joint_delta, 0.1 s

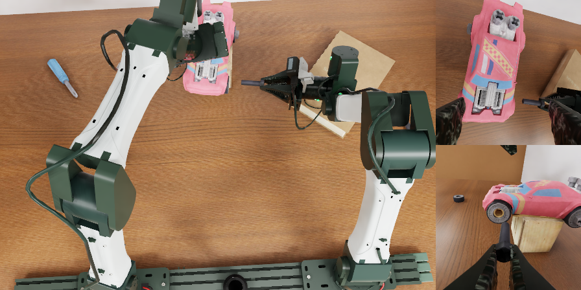R joints -3 130 66 33 -79 -34, 445 -99 100, 20 98 -10, 98 -19 8, 18. L joints -21 116 109 -48 8 -26, 480 42 215, 49 -33 -81, -4 -93 35, 88. Camera 16 28 886, 33 -1 -94, -5 -100 -1

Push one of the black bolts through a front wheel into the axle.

R502503505485475542486 L482521490573411565505
